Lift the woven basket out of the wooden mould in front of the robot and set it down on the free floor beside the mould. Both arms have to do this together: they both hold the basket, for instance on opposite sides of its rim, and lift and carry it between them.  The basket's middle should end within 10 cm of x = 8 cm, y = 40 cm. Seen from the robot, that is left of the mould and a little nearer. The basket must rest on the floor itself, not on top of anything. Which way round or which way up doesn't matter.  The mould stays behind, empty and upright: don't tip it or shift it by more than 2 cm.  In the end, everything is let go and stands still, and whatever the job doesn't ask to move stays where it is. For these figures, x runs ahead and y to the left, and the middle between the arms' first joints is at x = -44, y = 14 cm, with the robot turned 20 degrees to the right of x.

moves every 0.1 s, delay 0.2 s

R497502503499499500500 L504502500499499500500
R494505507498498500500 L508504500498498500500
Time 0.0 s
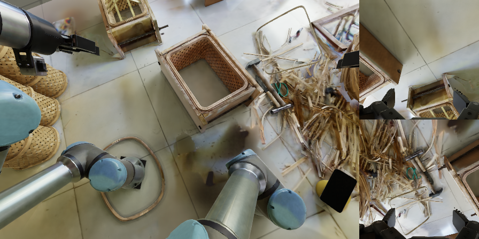C572 R599589305510587548401503514087 L418590332509588547401502515088

R486510516496495499500 L518510501496495499500
R481513522495494499500 L524513501495494499500
R473519531493491499500 L534519502493491499500
R470522535492490499500 L538522501492490499500
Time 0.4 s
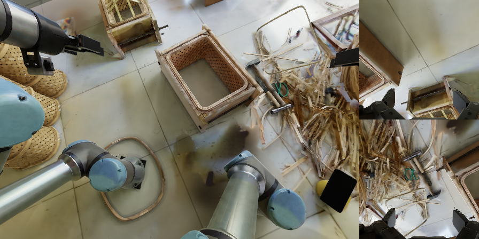C572 R595592309508589545400504509087 L423593332507590544401503510088

R464526542491488499500 L546526502491488499500
R462527544490488499500 L549527502490487498500
R458530548489486499500 L554529503489486498500
R457531549488486498500 L555530502488485498500
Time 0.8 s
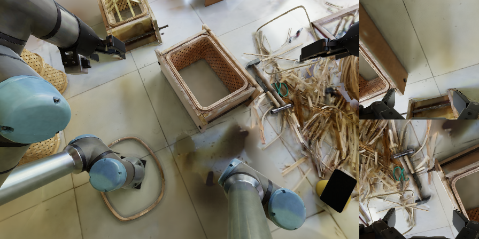C572 R583601323503593535400505495087 L438602333503594534400505495088

R456532550488485498500 L556530502488485499500
R456531550488486498500 L556531502488485499500
R457531549488486499500 L555530502489486498500
R458530548489486499500 L554529501489487498500
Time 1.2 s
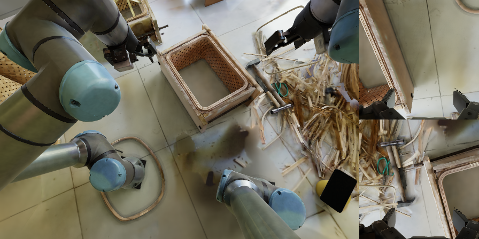C572 R568612341500598521403505476087 L458613333499598520403504475088

R462528543490487499500 L549526501490488498500
R465526540491488498500 L546524502491488499500
R471521533492490498500 L538520502493490499500
R474519529493492499500 L534517502494491499500
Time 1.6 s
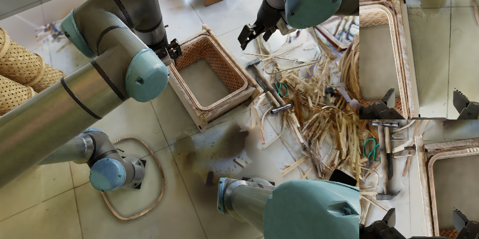C572 R554623358499600508409502460087 L476623334499600507408502460088

R482513520495494500500 L523512501495494499500
R487509514497496500500 L517508500497496499500
R494504506 L507504500
R497502503 L504502500
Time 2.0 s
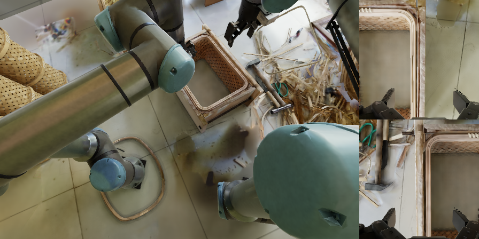C572 R546628366500600501412500452087 L486628334500600500412500452088

hold
hold
hold
R500506501500500500489 L500506501500500500489
R499512501500500500489 L500512501500500500489
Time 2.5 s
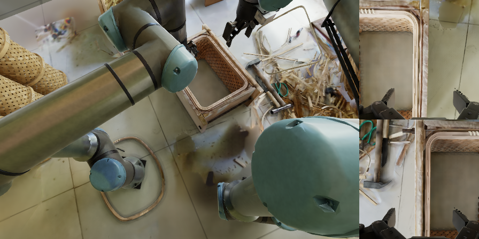C572 R546628367500600500413500452087 L487628334500600500413500451088

R497524504500500500479 L498524505499500500479
R495532507499500500489 L495532509499500500489
R494540509499500500480 L494540511500500500480
R494542508500500500488 L495541510500500500489
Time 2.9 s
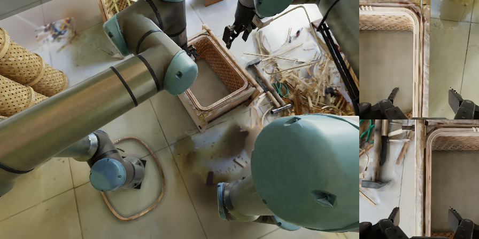C572 R545635368500600500413500451067 L486635336500600500413500451066

R496540505500500500490 L497539506500500500490
R498536502 L498535503
R499529500 L499529500
R499525499 L499525500
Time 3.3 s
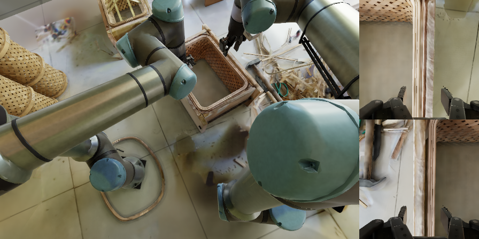C572 R543649371500600500413500451055 L485650338500600500413500451056

R500518499 L499518500
R500514499 L499514500
R500507500 L500506500
R500504500 L500503500
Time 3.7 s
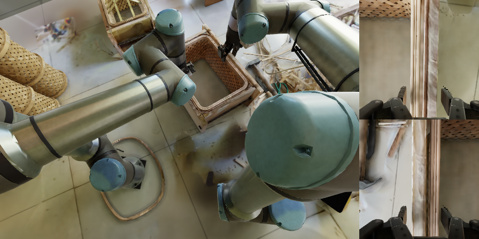C572 R543657370500600500413500451056 L485657338500600500413500451056

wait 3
R503500501 L498500499
R506500503 L495500498
R508500504 L494500497
R507500504 L494499497
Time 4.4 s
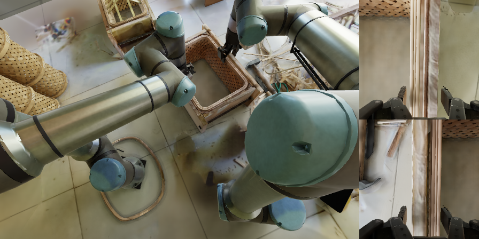C572 R544657371500600500413500451056 L485658337500600500413500451056

R505500503 L496499498
R505500503 L496500498
R505497503 L496498499
R505494502 L496496499
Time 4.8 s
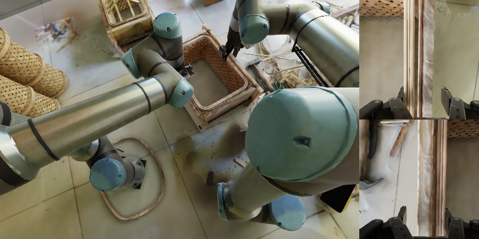C572 R545658371499600500413499451056 L484657337501600500413501452056

R505488502 L496490499
R505483502 L496486498
R505477503 L496481499
R505476503 L496480499
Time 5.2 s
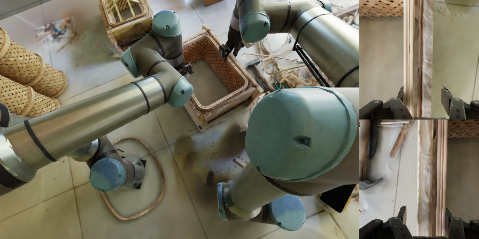C572 R545655371499600499413499451056 L484654337501600500413501452056

R504475502501501499491 L498479500500500501491
R502475500501501499491 L500479501500500501491
R500475499501501499482 L502479502500500501483
R501475500502500499489 L500480501499499502490
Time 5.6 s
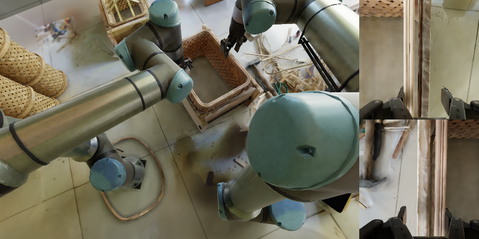C572 R544647371499600499413498451049 L484646337502600501412502452049

R499477500501500499482 L501481501499499501482
R500477500501500499490 L500482500499499501490
R499479499501501499482 L501483501500500501482
R501480500501501499489 L500484501499500502490
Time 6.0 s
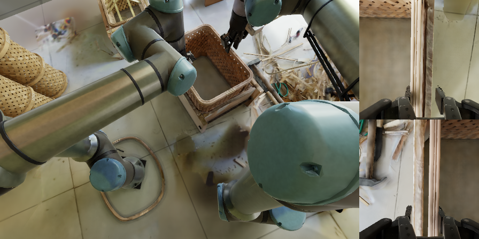C572 R542640370499600499413499451032 L486639339502600500413502451031

R499483499501501499482 L502487501500500501482
R501486500501500499489 L501490501499500501489
R499491499501500499478 L501494501499500501479
R501492501501500499485 L500496501499500501486
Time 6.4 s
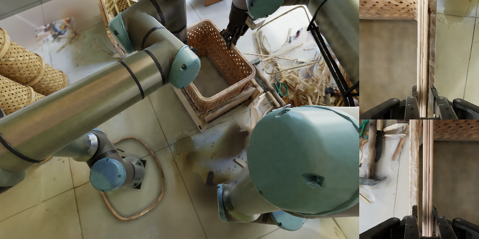C572 R540634369499600499413499451014 L488634339501600501413502451014

R501495500501501499486 L499499501500500501487
R501497500501500500486 L499500500500500500487
R501498500
hold
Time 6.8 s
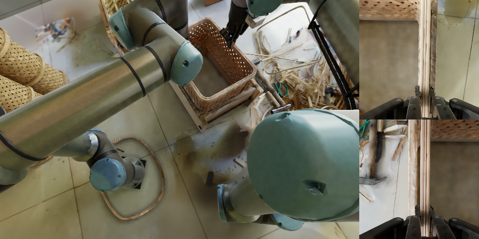C572 R541633369500600500413500452013 L488633340500600500413500451013

R501498501
R501498501
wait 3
R501493500 L500493500
R501486500 L500487500
R501471500 L500472500
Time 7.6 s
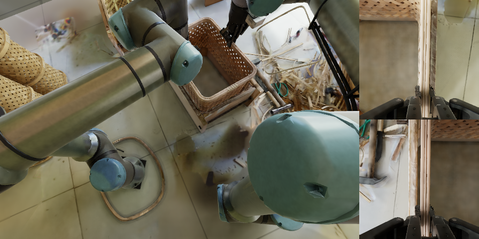C572 R540632369500600500413500451013 L488632340500600500413500451013

R500462500 L500463500
R496448500 L495448500
R491442500 L491442500
R471448498 L471449498
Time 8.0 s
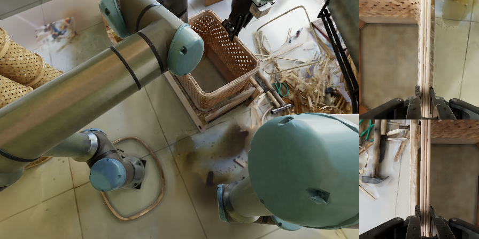C572 R540620369500600500413500451013 L488620340500600500413500451013

R455462496 L454462496
R439482495 L438481494
R436492495 L436490494
R434501495 L433499494
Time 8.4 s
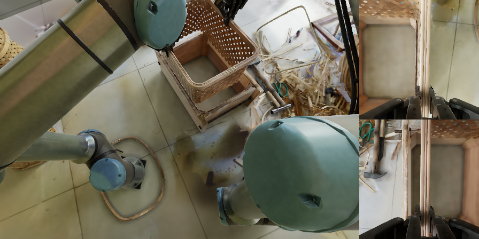C572 R526604368499600501413500451013 L474604339501600500413500451013

R435501495 L434500494
R434502495 L433500494
R434501495 L433500494
R434501495 L433500494
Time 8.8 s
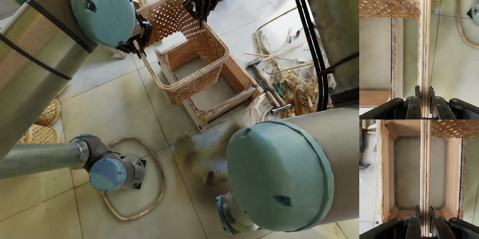C572 R502604366499600501413500451013 L450604337501600500413501451013

R435501495 L434500493
R435502494 L433500493
R434502494 L433500493
R434504495 L433503494
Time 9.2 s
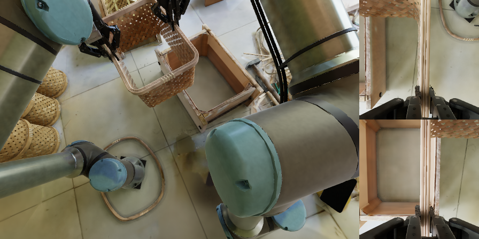C572 R478603364499600501413500451013 L426604335501600500413501451013

R435506495 L433505494
R436514495 L435513494
R438520495 L436518494
R444533496 L443531495
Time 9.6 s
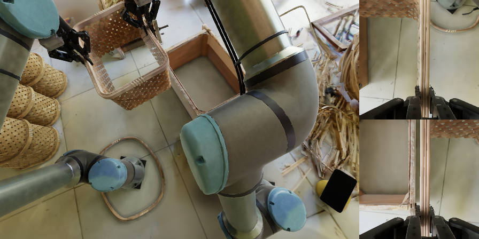C572 R454605362499600501413500451013 L402606333501600500413501451013

R449541497 L447539495
R463552498 L461551496
R472557498 L470556497
R486559499 L484558498
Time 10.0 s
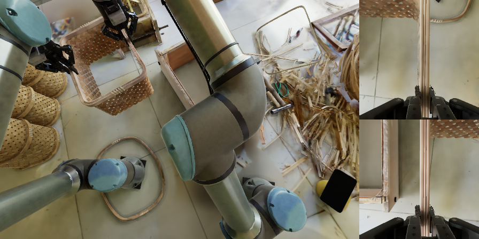C572 R434618360499600501413500451013 L383619331501600500413501451013

R492555499 L490555499
R499549500 L496549499
R500545500 L498545499
R501538500 L499538500
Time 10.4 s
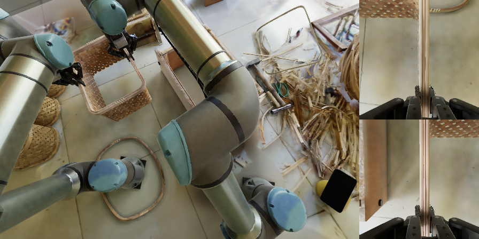C572 R430639360499600500413500451013 L379639331501600500413501451013

R501534500 L499534500
R501527500 L499527500
R501523500 L499524500
R501517500 L499517500
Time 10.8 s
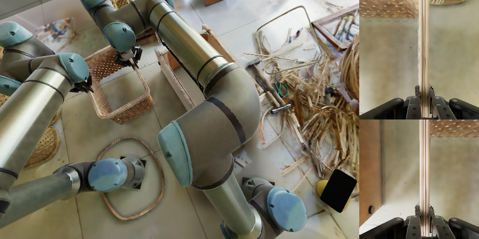C572 R430652360499600500413500451013 L379652331501600500413501452013

R501513500 L499512500
R501507500 L499506499
R501505500 L499503499
R501503500
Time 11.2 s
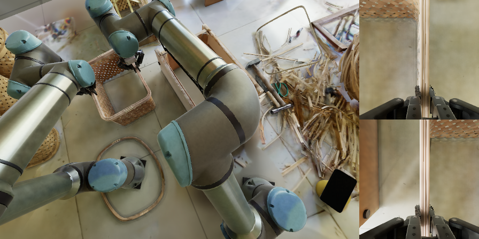C572 R430656360499600501413500451013 L379656331501600500413501452013

R501503500
R501502500
R501502500
R501502500
R501502500
R501502500
R501502500
R501502500
R501502500
R501502500
R501502500499501499514 L499500500500500501514
R501501500499501499510 L499500500500500501511
R501500501500500499527 L499498500500500501527
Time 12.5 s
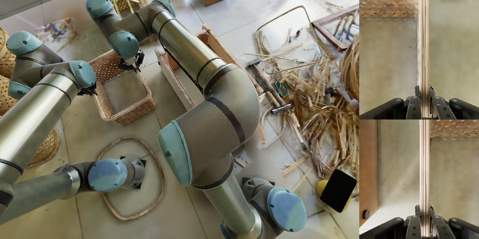C572 R430656360499600500413500451013 L379657331501600500413501452013

R500498500500500500520 L500496500500500500520
R499491499500500500531 L500489500500500500531
R499484499499500500520 L500484501500500500519
R499470499500500500532 L500471501500500500531
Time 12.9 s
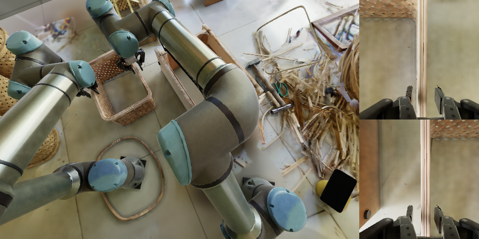C572 R431656360500600500412500452040 L378655330500600500413500452041

R499461499500500500520 L500462501500500500519
R500453499500500500531 L500452501501500500531
R499448499500500500519 L500449501501500500519
R499454499500500500515 L500454501501500500515
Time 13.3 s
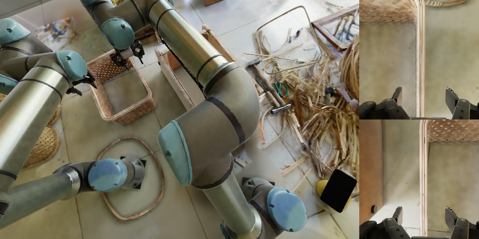C572 R431643360500600500412500452072 L378643330500600499413500451072

R499463499 L500460501
R499478499 L500475501
R499486499 L500483501
R499496499 L500493500
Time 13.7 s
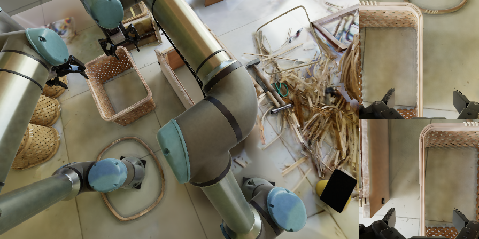C572 R431628360500600501412500452087 L378628331500600500413500451087

L500496501
hold
hold
hold
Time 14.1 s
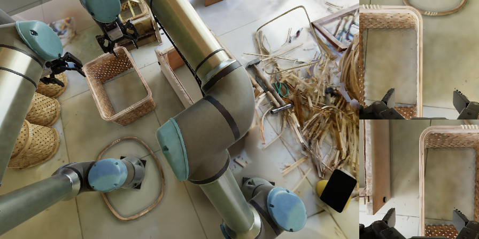C572 R431626360500600501412500452087 L378627331500600500413500451087

hold
hold
hold
hold
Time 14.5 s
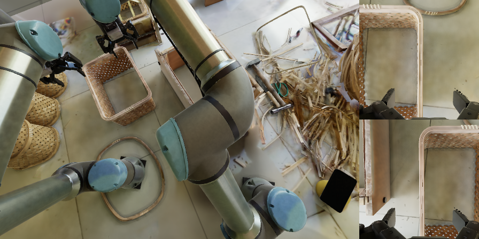C572 R431627360500600500412500452087 L378627331500600500413500451087

hold
hold
hold
hold
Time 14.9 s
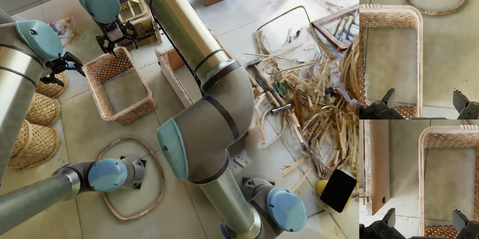C572 R431627360500600500412500452087 L378627331500600500413500451087

hold
hold
hold
hold
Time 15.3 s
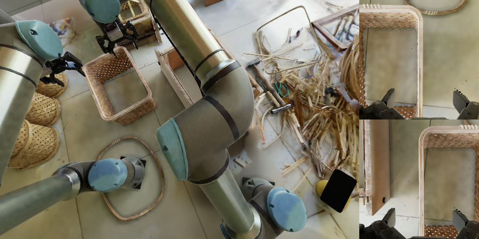C572 R431627360500600500412500452087 L378627331500600500413500451087

done
